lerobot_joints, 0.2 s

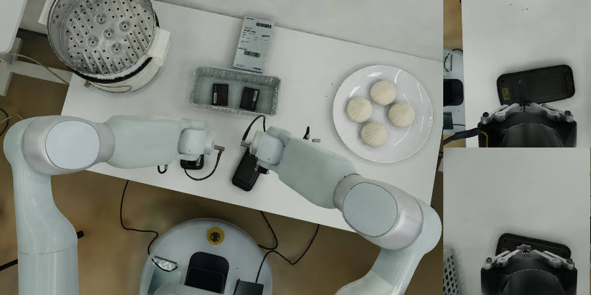R joints 39 79 -118 85 -100 31 19, 451 -93 35, 0 0 -100, -100 9 0, 0. L joints -39 -76 118 -90 105 -32 -19, 428 104 36, -1 0 -100, 100 1 -1, 0. Camera 317 -4 1233, 12 3 -99, 22 -98 -1
{"right_j1.pos": 39.0, "right_j2.pos": 78.9, "right_j3.pos": -118.2, "right_j4.pos": 85.1, "right_j5.pos": -100.4, "right_j6.pos": 30.7, "right_j7.pos": 19.3, "right_grip.pos": 0, "left_j1.pos": -39.4, "left_j2.pos": -76.2, "left_j3.pos": 118.4, "left_j4.pos": -89.8, "left_j5.pos": 104.8, "left_j6.pos": -31.6, "left_j7.pos": -18.5, "left_grip.pos": 0}

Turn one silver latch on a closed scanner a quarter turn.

{"right_j1.pos": 39.1, "right_j2.pos": 79.0, "right_j3.pos": -118.0, "right_j4.pos": 84.8, "right_j5.pos": -100.5, "right_j6.pos": 30.7, "right_j7.pos": 19.4, "right_grip.pos": 0, "left_j1.pos": -39.7, "left_j2.pos": -76.1, "left_j3.pos": 118.3, "left_j4.pos": -89.9, "left_j5.pos": 104.8, "left_j6.pos": -31.6, "left_j7.pos": -18.3, "left_grip.pos": 0}
